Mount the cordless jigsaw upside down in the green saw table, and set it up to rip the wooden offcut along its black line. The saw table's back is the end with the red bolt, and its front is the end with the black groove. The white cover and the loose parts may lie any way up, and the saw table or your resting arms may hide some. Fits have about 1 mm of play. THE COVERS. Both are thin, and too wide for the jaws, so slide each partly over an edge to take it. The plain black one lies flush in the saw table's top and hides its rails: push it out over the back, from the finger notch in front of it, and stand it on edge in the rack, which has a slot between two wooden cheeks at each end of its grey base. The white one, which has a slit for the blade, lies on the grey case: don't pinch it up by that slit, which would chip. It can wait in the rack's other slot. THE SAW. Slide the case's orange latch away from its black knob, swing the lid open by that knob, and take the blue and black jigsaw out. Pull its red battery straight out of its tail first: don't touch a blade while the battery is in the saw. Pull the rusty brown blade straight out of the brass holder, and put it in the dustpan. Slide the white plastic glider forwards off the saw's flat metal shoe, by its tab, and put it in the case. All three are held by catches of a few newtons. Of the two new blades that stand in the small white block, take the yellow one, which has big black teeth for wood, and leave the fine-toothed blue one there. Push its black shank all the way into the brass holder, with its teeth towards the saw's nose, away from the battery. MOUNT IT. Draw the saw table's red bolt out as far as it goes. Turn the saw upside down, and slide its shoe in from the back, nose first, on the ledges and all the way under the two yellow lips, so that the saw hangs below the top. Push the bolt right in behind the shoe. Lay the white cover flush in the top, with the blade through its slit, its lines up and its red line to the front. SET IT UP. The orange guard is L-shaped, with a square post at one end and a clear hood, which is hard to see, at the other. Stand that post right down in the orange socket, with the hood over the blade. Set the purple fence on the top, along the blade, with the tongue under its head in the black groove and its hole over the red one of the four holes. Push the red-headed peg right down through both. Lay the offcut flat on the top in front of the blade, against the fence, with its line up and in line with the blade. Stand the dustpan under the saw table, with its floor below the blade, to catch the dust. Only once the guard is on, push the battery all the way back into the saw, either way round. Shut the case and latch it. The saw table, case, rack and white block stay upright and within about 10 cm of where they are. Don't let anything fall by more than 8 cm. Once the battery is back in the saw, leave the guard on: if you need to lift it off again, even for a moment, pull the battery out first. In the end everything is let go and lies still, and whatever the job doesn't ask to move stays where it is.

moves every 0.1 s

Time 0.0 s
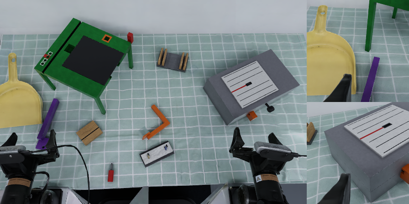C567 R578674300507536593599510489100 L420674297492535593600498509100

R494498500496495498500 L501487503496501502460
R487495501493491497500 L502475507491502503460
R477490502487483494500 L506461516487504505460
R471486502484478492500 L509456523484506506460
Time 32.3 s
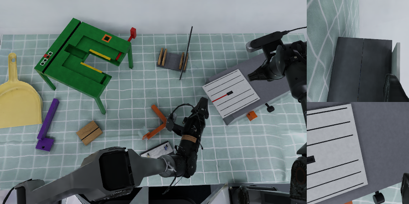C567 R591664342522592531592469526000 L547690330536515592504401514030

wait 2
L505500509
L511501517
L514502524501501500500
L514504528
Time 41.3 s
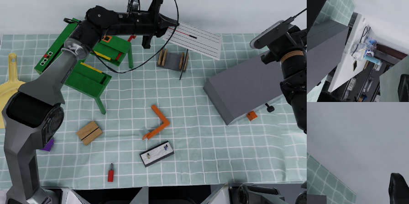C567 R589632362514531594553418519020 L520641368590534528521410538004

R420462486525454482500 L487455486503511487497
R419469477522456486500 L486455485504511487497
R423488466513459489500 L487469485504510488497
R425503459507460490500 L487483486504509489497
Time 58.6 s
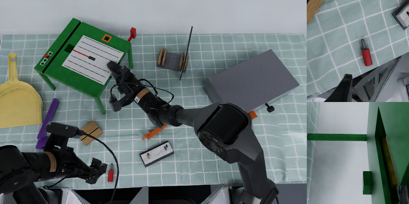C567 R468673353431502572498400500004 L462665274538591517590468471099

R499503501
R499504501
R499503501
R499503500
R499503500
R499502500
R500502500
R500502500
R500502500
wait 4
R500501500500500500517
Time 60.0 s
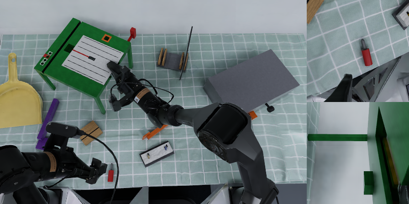C567 R468673353431502572498400501006 L462665274538591517590468471099

R500500499500500500517
R500498499500500501511
R501498498
R501498498
R501499499
R502499499
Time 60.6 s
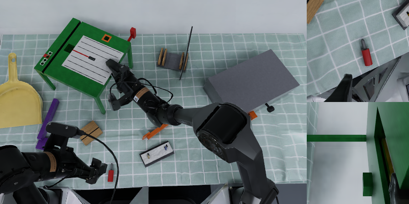C567 R468672354431501572499400501019 L462665274538591517590468471099

R502499499
R502500498
R502500498
R502500498
R502500498
R502499499
R501498499
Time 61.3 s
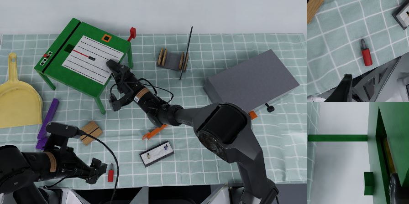C567 R468673353431502572499400501019 L462665274538591517590468471099

R500498500
hold
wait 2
R510500495
R520500490
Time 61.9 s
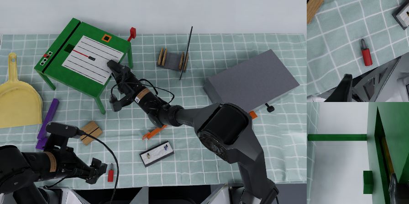C567 R469673352431502572499400501019 L462665274538591517590468471099

R528500489500501499500
R533498493
R538492515498509496500
R541486536496516494500
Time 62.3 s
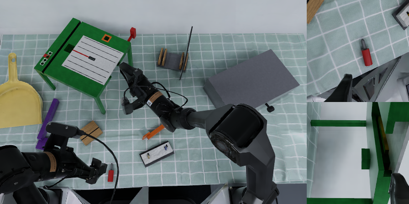C567 R480671352434504575497400502019 L462665274538591517590468471099

R548481550492521492500
R555478557488524491500
R560472552483522493482
R563467544479519496482
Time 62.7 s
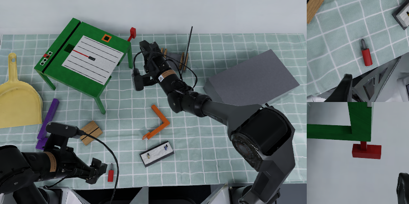C567 R497662369455518588491402516003 L462665274538591517590468471099

R569475530476515500494
R574485519474512504500
R564499508478509504500
R550507501483507504500
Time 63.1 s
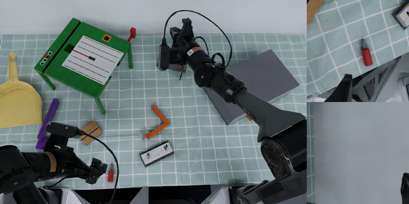C567 R520657376468539586498409540000 L462665274538591517590468471099

R567516491479511506500
R592523482474516508500
R598526472472519509500
R586525466474517510500
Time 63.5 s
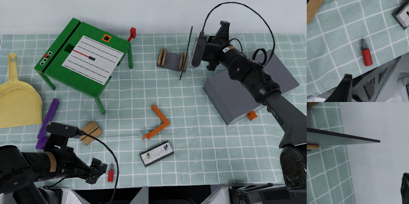C567 R548661371480557579515422560000 L462665274538591517590468471099

R571523459476517511500
R566522454476518511500
R562522448476520511500
R560523444476521509500
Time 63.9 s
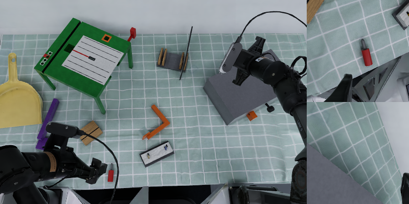C567 R571667357488573567538441571000 L462665274538591517590468471099

R556523438476523508500
R553523435476524508500
R548530434475525510500
R543537434475526513500
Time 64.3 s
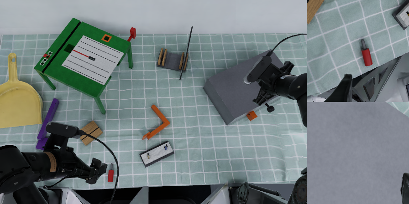C567 R589674338498587549563463568000 L462665274538591517590468471099

R534549440477525518500
R526558447479524522500
R516554460484521523500
R507547470489517522500
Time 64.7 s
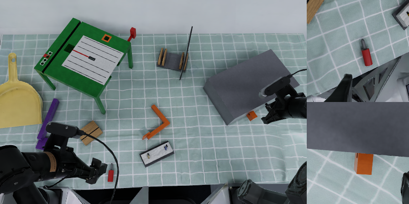C567 R600690322491594532585490552000 L462665274538591517590468471099

R501528483494510515500
R498515491497504508500
R497507496498500504500
R496505497498499503500
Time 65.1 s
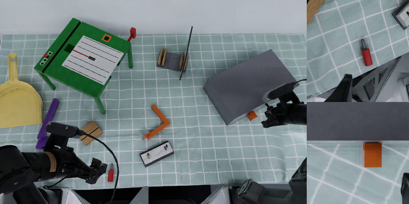C567 R600694320486594531589498546000 L462665274538591517590468471099

R496505497498499503500
R497504497498499503500
R497503498
R497502498
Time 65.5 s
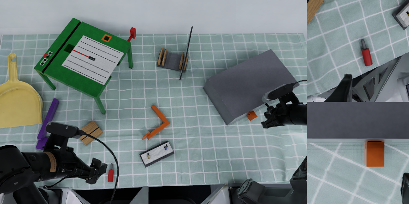C567 R600695319485594530588500547000 L462665274538591517590468471099

R498501499
hold
hold
hold
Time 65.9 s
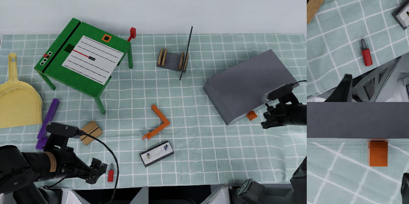C567 R600695319484594529588501547000 L462665274538591517590468471099

hold
R498510504
R495521508
R494529511
R494532512
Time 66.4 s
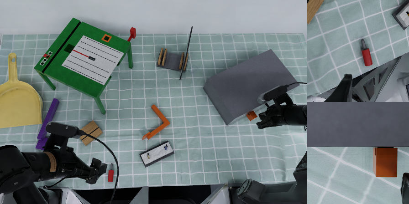C567 R598700320482594528588503547000 L462665274538591517590468471099

R497521509
R499511506
R496503501501499499500
R490502496
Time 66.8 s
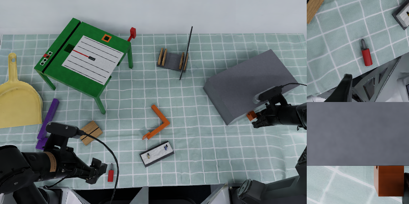C567 R597706322482594529588503546000 L462665274538591517590468471099

R486502493500498500500
R485501493
R483500492499498500500
R482501491499498501500
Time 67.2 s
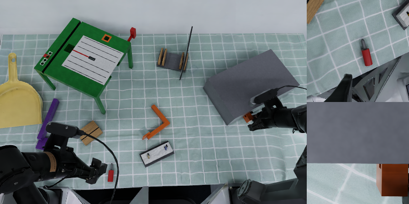C567 R594706320482594528588503547000 L462665274538591517590468471099

R487500494
R492500496
R496499498
R496499498
R501491497500500499500
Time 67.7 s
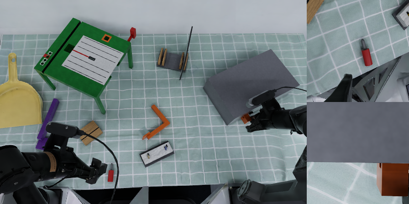C567 R592706319481594528588504548000 L462665274538591517590468471099

R507482496
R513473496501501498500
R520467498501500497500
R531466507501500496528
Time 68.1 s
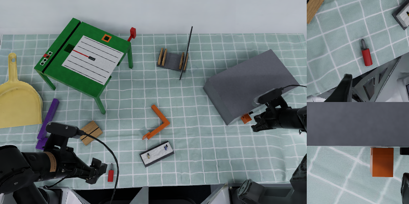C567 R594699318481594528588503547004 L462665274538591517590468471099

R538469514501500497528
R537476515501500498526
R533483513500500499509
R521491508
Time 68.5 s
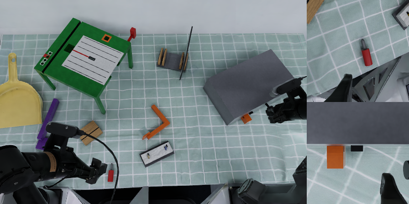C567 R605691323482594530588502547034 L462665274538591517590468471099

R512495504
R506498501
R505499500
R506499501
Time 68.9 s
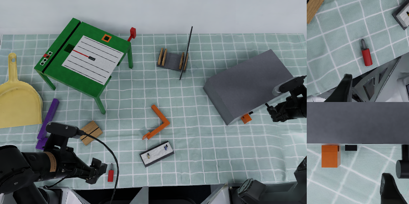C567 R606691323482594529588502547034 L462665274538591517590468471099

R506499501
R504499500
R502499500
hold
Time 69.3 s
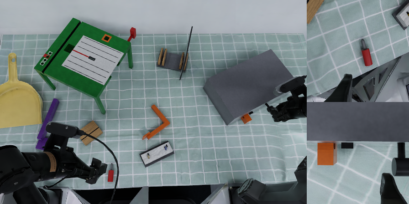C567 R607691323483594529588501548034 L462665274538591517590468471099

hold
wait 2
R498509504
R496518508
R495525510
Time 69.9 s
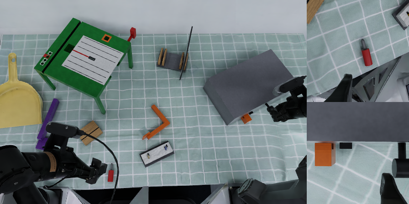C567 R607693324483594528588502547034 L462665274538591517590468471099

R493529511500500499500
R494521508
R495512505
R496505502
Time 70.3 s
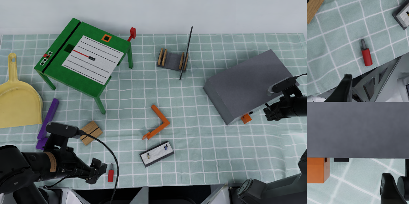C567 R606699326484595528588501548034 L462665274538591517590468471099

R496504501
R496503500500500501478
R496503500500500501478
R497503500500501500488
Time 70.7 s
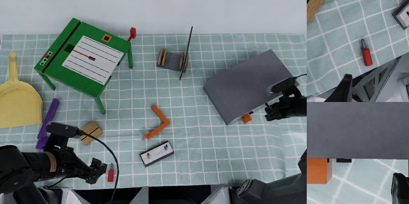C567 R605699326483595528588502548016 L462665274538591517590468471099

R498502501
R499502500
R499502500
R499502500500500500507
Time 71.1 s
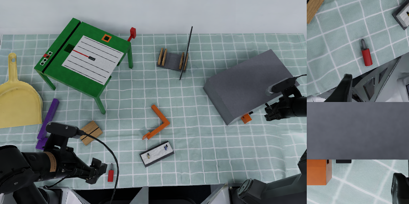C567 R605699326484595528588501547016 L462665274538591517590468471099

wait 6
R499502500
hold
hold
hold
hold
hold
R499502500
hold
R498488503505500502500
R497475506510500505500
R493458512516499508500
R490442520521499510500
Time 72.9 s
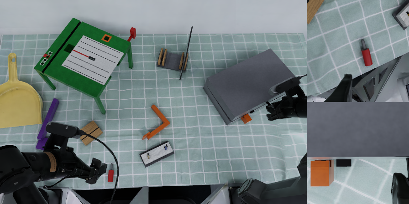C567 R605694327480591536589501546016 L462665274538591517590468471099

R486436528523499511500
R484433534523499511500
R480435540522499510500
R477437544521499510500
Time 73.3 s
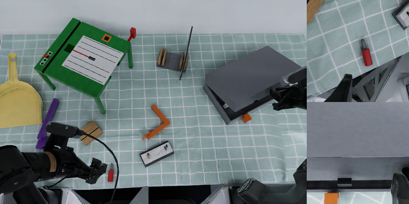C567 R601678335471579554588501547016 L462665274538591517590468471099

R475442549518500509500
R474447551516500508500
R472455553512500506500
R472463552509500504500
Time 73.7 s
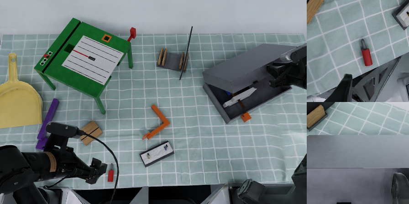C567 R594665349466569564588500547016 L462665274538591517590468471099

R471471553505500503500
R472478554503500502500
R472486553
R473493551
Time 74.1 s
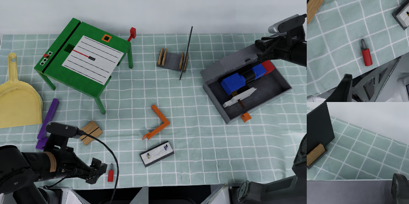C567 R583657369464564567588500547016 L462665274538591517590468471099

R478498542
R483501534
R486503527
R488504524
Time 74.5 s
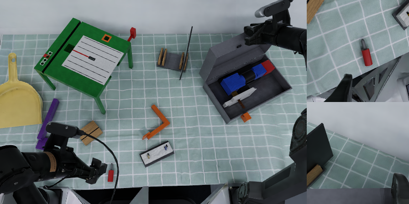C567 R577658380464564568588500547016 L462665274538591517590468471099

R492503515
R496501507
hold
hold
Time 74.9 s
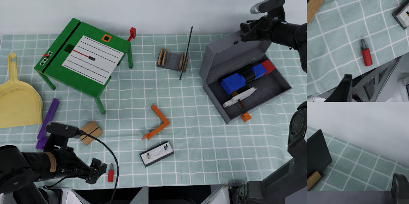C567 R576658383464564568588500547016 L462665274538591517590468471099

R500499499499499500519
R500499499499499500519
R500498499500499499511
R500496500
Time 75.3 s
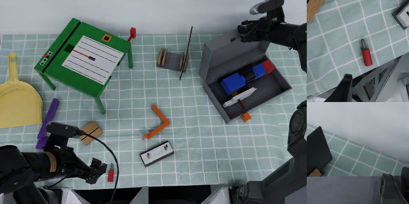C567 R576660383464566566588501547034 L462665274538591517590468471099

R500495500
R500495500
R500496500
R500497500
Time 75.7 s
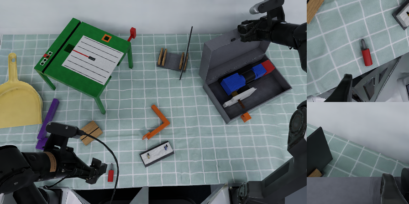C567 R576659383464565566588501547034 L462665274538591517590468471099

R500497499
R500498499
hold
hold
hold
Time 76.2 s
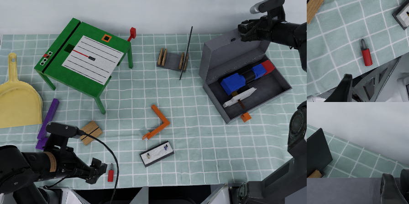C567 R576659383464565567588500547034 L462665274538591517590468471099

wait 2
R505492490
R511483481499501501500
R520487468490508506514
R528497459480516511514
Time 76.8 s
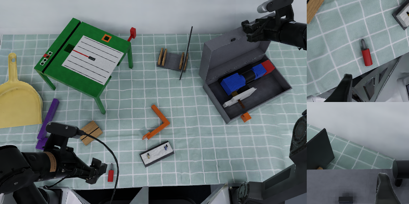C567 R578653379464565567588500547041 L462665274538591517590468471099

R525515458471524514508
R519526462467528515500
R512536468467532513500
R509539472468535511500
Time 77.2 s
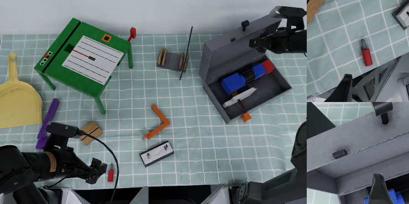C567 R584659366470580551595525517048 L462665274538591517590468471099

R507540474471538507500
R505542473472540505500
R508541473474542502500
R511538473476543500500
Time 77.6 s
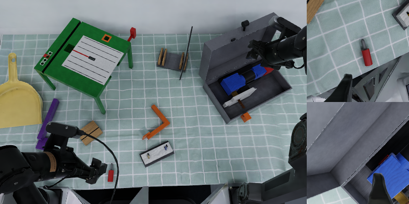C567 R585669358483592535591528469048 L462665274538591517590468471099

R513535475480544497500
R515533476482545494500
R514539491487543492500
R512546505490540490500
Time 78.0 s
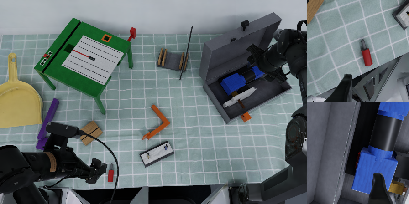C567 R589678351502598520566514426048 L462665274538591517590468471099

R507547517493527493500
R503541526497515495500
R502523522501506497500
R502511514502503498500
